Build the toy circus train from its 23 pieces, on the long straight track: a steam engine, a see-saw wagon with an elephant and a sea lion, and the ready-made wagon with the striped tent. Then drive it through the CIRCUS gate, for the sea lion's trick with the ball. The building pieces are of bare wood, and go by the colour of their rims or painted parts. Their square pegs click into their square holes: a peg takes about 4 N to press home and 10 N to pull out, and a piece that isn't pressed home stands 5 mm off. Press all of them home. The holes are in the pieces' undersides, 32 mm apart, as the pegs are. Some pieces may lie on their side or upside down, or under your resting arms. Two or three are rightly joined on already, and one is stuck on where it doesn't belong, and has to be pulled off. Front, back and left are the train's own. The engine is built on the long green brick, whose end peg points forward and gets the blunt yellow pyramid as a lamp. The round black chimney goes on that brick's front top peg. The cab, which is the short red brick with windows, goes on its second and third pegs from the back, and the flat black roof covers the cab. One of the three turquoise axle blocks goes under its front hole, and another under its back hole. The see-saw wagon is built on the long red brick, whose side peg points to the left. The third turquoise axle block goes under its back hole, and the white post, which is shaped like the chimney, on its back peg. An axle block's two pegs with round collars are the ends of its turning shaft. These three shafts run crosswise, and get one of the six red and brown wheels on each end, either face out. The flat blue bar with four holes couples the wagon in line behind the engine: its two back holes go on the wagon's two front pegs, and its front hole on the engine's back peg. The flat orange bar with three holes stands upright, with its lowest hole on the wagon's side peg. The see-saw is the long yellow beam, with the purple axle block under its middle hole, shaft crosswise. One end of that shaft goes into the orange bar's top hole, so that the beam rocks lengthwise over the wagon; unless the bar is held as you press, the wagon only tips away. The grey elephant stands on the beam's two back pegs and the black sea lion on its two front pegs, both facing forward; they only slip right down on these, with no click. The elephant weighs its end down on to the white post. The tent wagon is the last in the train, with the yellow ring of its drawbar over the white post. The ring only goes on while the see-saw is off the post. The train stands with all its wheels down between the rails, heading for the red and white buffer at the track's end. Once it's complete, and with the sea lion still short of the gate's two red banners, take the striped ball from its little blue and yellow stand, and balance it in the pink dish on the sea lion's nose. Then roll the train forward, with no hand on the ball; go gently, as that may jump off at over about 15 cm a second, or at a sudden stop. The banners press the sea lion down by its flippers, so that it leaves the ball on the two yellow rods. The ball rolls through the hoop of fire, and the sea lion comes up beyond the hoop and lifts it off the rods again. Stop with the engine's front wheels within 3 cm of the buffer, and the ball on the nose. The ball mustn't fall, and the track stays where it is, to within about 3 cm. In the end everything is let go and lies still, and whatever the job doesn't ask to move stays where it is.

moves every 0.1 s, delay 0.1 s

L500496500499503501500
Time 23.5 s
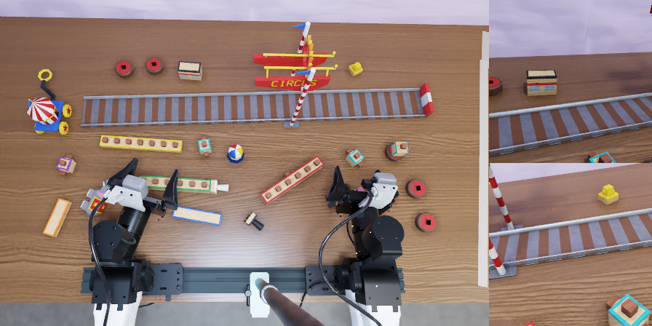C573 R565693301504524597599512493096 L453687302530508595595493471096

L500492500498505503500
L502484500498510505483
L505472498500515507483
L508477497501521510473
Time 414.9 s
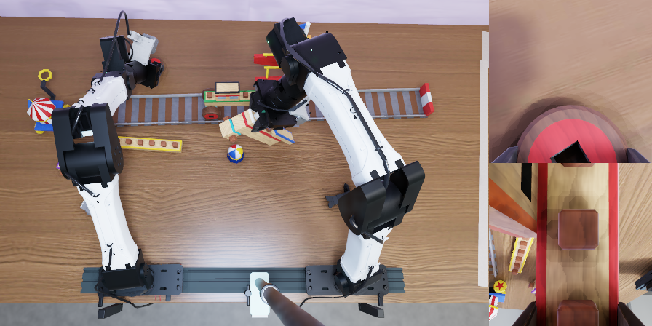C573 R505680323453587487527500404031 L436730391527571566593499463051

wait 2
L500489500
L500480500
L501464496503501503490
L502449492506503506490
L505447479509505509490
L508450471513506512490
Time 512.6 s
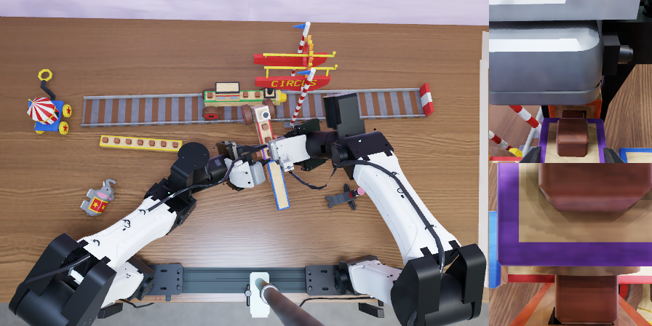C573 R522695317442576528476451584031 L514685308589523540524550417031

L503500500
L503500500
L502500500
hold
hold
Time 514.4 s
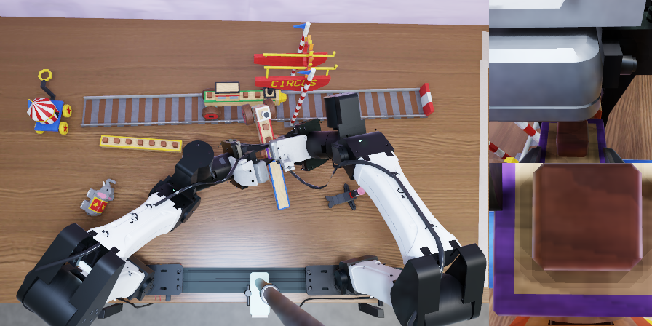C573 R522696317441576528477451584031 L516685309590522538523550417031

R488496492498495505490 L506491497502503498490
R489497492499495504490 L506492497502503498490
R489497492499495504490 L506491497502503498490
R489497493499495504490 L506492497502502498490
R489497493499496504490 L505492498502502498490
R489497493499496504490 L505492498502502498490
R490497493499496504490 L505492498502502498490
R490497493499496504490 L505492498502502498490
R490497493499496504490 L505492498502502498490
R489497493499496504490 L505492498502502498490
R489497493499496504490 L505492498502502498490
R490497493499496504490 L505492498502502498490
R490497493499496504490 L505492498502502498490
R492497495499497503490 L504493498502502499490
R495498496499498502490 L503495499
R497499498500498501490 L502497500501501499490
R499499499500499500490 L501498500501500500490
R501500500500500499490 L500500501
L500500501500500500518
L500500501500500500518
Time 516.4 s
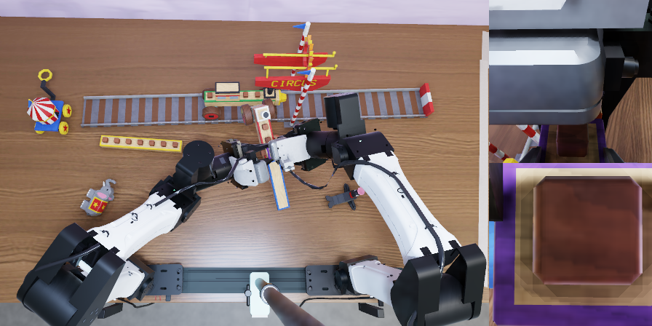C573 R522695317441576528477451584031 L516685309590522538523550416031

L500499500500500500516
R506501503 L496507501
R509502506501503497490 L493514501496497503500
R508502505501503497490 L493515501496497503500
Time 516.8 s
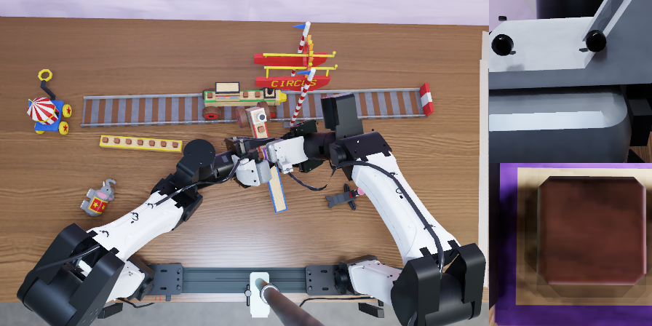C573 R520695316438574525475451584031 L518681309592517536523552418047

R508502505501503497490 L493514500496497503500
R507501505501503497490 L494514500497498503500
R506501505501502498490 L495510501497498503500
R503500503 L497506502498498502500
R501500502 L497504502
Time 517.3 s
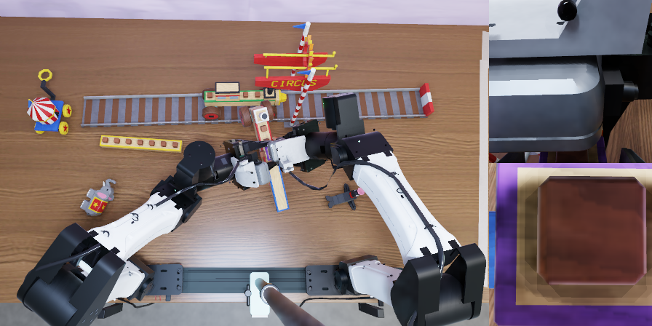C573 R522695316440576527476451584031 L517684308591520537522550416047

L498501502
hold
hold
R499498501
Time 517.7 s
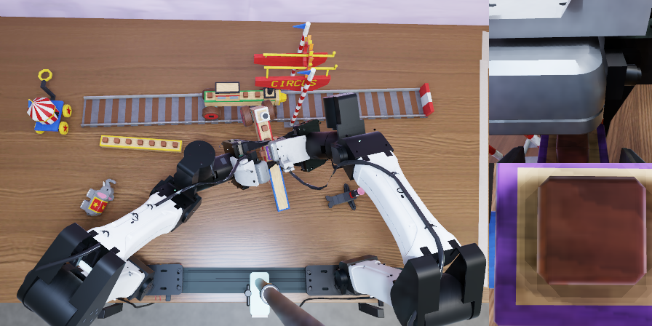C573 R522696316441576527476452584031 L517685309590522538523549416047

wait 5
L491497496501499500500
L482495493501497500500
L470492487500495500500
L465488484499493500500
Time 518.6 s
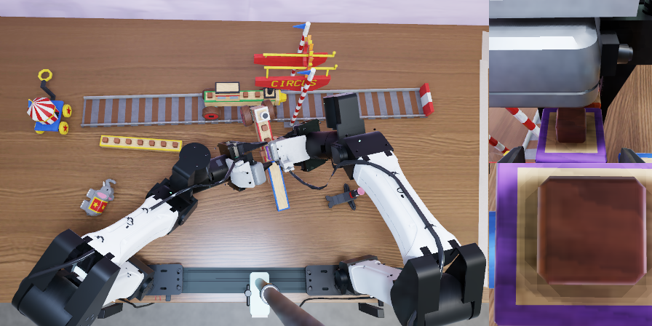C573 R522695317441576527476451584031 L513685308589522540525549417047

L473492488498495500500
L471498489492492502500
L467506489484489504500
R494494496499497499490 L461511487479485505500
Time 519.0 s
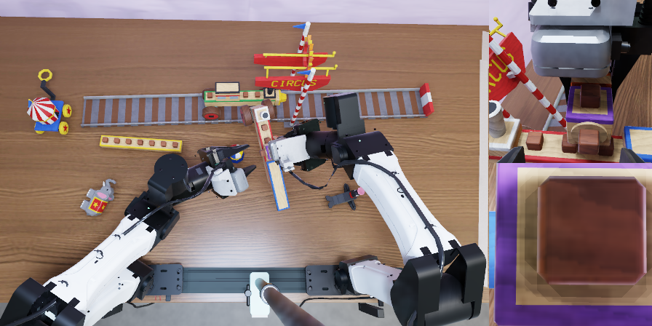C573 R522695317441576527476451584031 L503679304586521547532549419047

R489488493498495499490 L459513488477483505500
R480481486496491498490 L460521491475482506500
R472481478494487497490 L461525493473481506500
R467492471491484496490 L464520494475481505500
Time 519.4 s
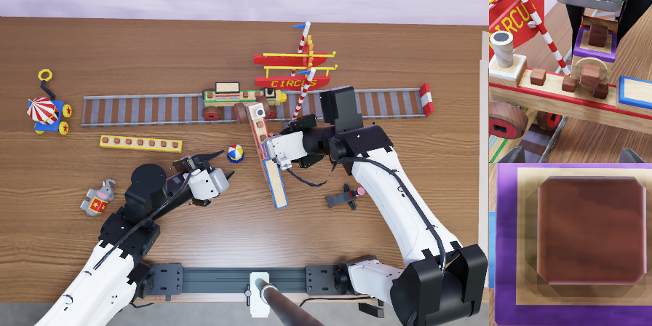C573 R518690317439576525471450582031 L490680301576531556545537419047

R466504467489483495490 L467512494478482503500
R475512470489487495490 L474506496484486502500
R476517470489487494490 L476505496485486502500
R475518471490486494490 L476505496486486502500
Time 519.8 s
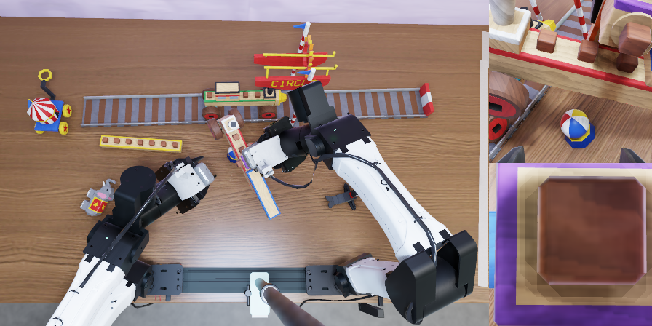C573 R506689309439579509456457579031 L481684300565546561558523422047

R476516475492487495490 L478502496488487501500
R475520475492486495490 L477500497489486501500
R476523475492486495490 L477500496488486501500
R477522477492487495490 L478499497489486501500
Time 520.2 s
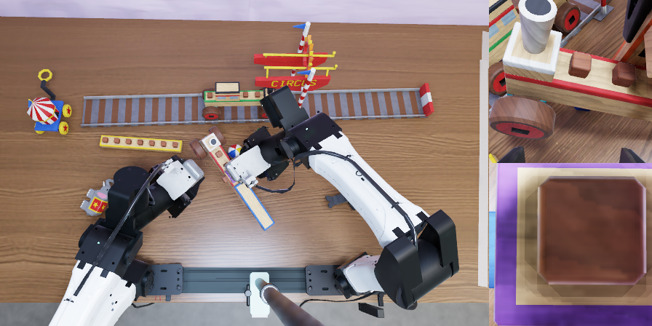C573 R497694303443582495443465574031 L473687299555555563568515428047

R482529478492489495490 L475499497488484501500
R487535481492491495490 L472500496487482501500
R494527486494494496490 L478499496490486501500
R498528490495496497490 L477500496490485501500
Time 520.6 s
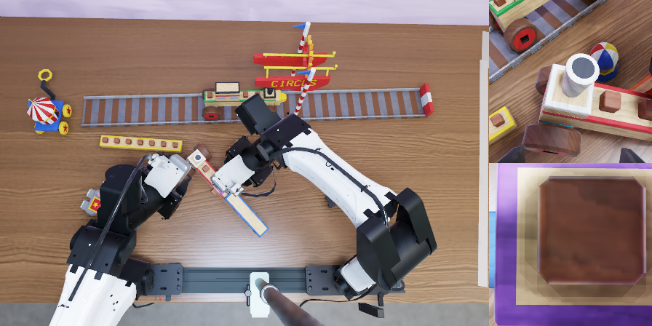C573 R490703299448584484433472569031 L466688298544563564579508439047

R502528491496498497490 L475501495488484501500
R504528491496499498490 L469500495487480501500
R505529489495499497490 L468499495487479501500
R505521489496499497490 L468503494486478501500
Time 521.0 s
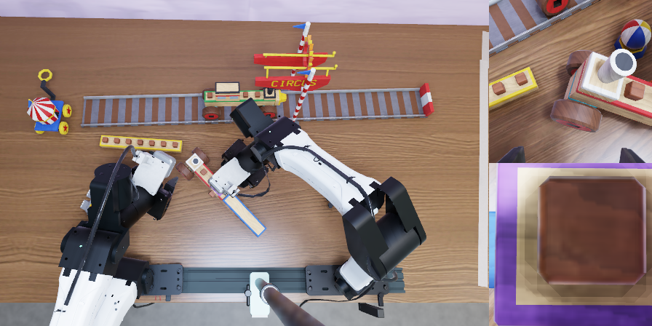C573 R489709299449584482432473568031 L457688297532571563588503453047

R504513490496499498490 L467505493485478501500
R505509489496499498490 L467505493486477501500
R506509488496499498490 L467503493487477501500
R506509487495499497490 L467502493488477501500
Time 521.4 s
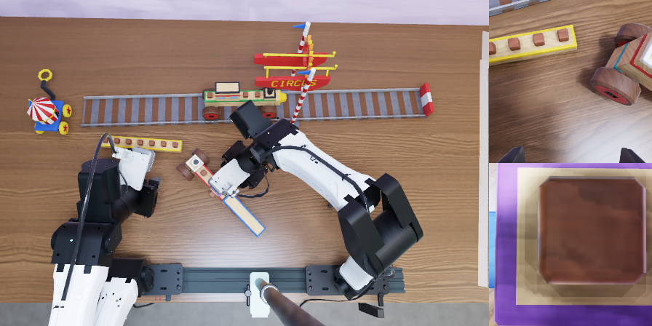C573 R489711299448584482432472568031 L447690296516580558597498475047

R506509487495499497490 L468502494489478501500
R506507488496499498490 L477500495492484501500
R504505490496499498490 L481500495493486501500
R503503493497499499490 L483498496494488501500
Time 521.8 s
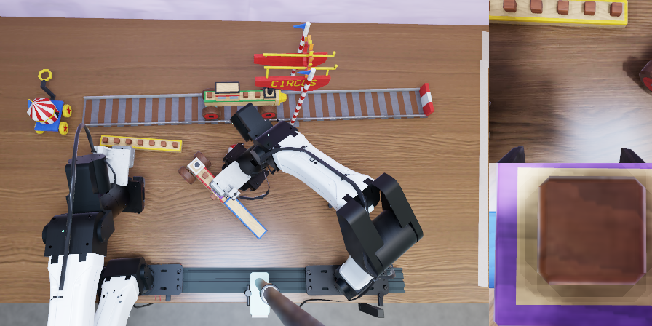C573 R490713298450584481431474568031 L438692294505586551600497496047

R500500497 L482497497495488501500
L488497499497491500500
L490497499497493500500
L491496499498494500500
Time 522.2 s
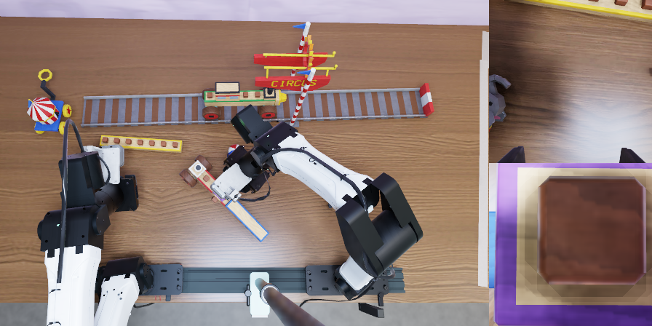C573 R491713296450584479430476568031 L434694293499589546600497507047

L489496499498493501500
L491495499498494501500
L491496499498494501500
L490496499498493501500
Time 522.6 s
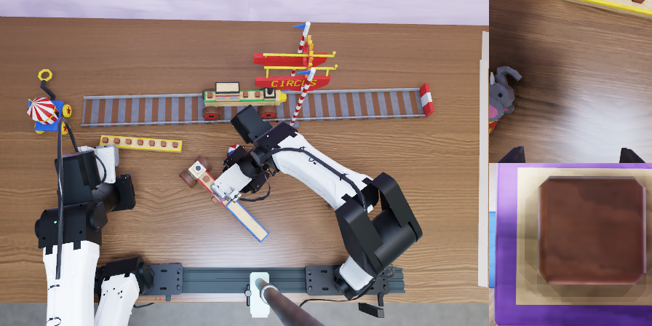C573 R490713296450584479430476568031 L431694293497590544599497513047

L492496499498495501500
L495495500499497500500
L497494500
L498494500
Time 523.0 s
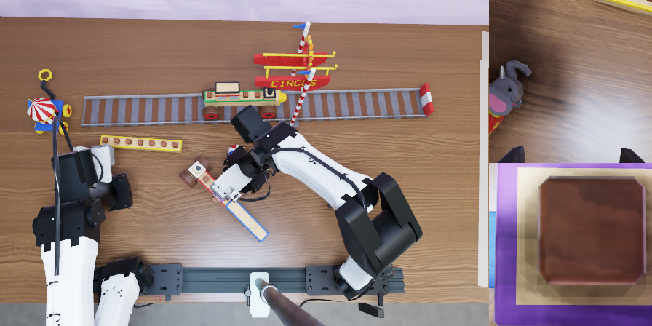C573 R490713296450584478430476568031 L429694292495590542598498517047

L500495501
L500495501
L500496501
L500498500
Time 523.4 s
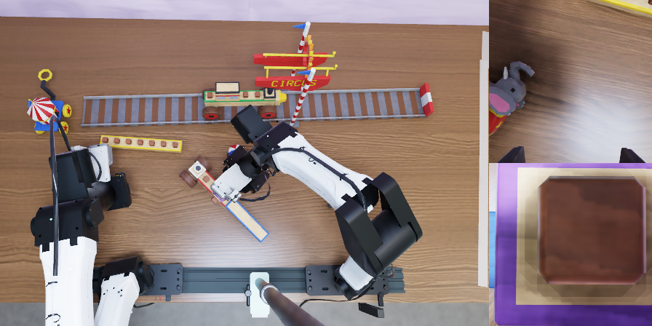C573 R490713296450584478430476568031 L429693293494590543598498518047

hold
hold
hold
R500502501
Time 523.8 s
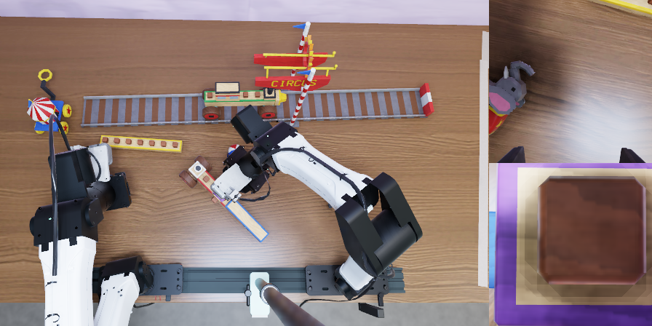C573 R490713296450584479430476568031 L429693292494591542598498518047

R500505501
R500506501
R500508501
R500509500
R500510500
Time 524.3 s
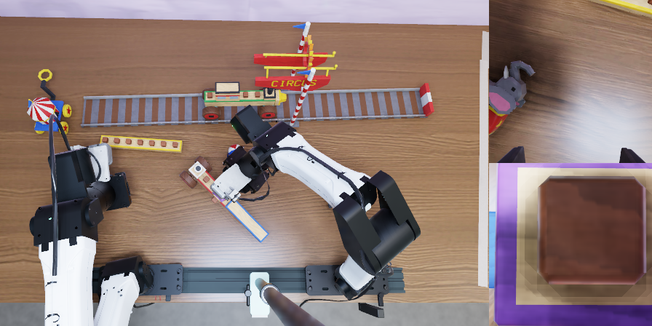C573 R490714296451584478430477568031 L429693292494591542598498518047

R501510499
R502509498500501499514
R503507497500501499508
R503506498500501499507
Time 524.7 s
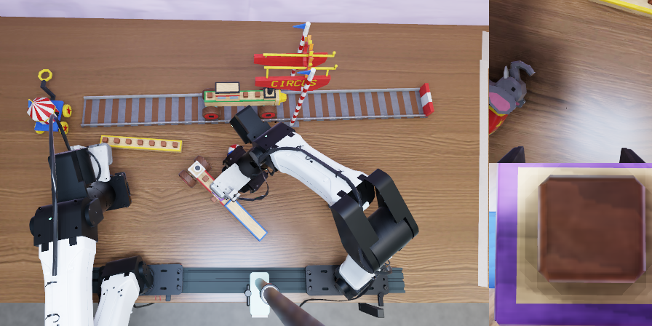C573 R490715297449584479431475568036 L429693292494591542598498518047

R505508497
R506508497
R506507497
R504505498
